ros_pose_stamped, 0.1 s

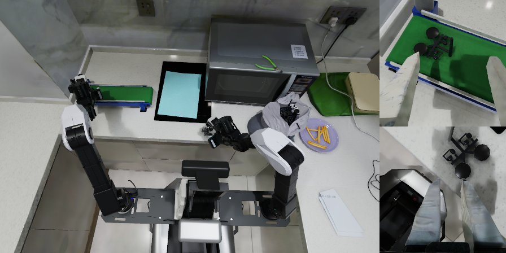R 317 -62 68, 46 38 -80, 63 -77 0, 23. L 498 539 143, 81 30 -50, 35 -94 0, 65. Camera -105 49 970, 46 0 -89, 3 -100 2
right_pose: {position: {x: 0.3174, y: -0.0623, z: 0.0675}, orientation: {x: -0.893, y: -0.319, z: -0.298, w: 0.107}}
right_gripper: {position: 0.0230}
left_pose: {position: {x: 0.4979, y: 0.5386, z: 0.1433}, orientation: {x: -0.853, y: -0.156, z: -0.491, w: 0.087}}
left_gripper: {position: 0.0649}

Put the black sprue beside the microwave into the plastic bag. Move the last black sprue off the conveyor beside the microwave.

right_pose: {position: {x: 0.3230, y: -0.0542, z: 0.0826}, orientation: {x: -0.885, y: -0.319, z: -0.318, w: 0.118}}
right_gripper: {position: 0.0240}
left_gripper: {position: 0.0650}
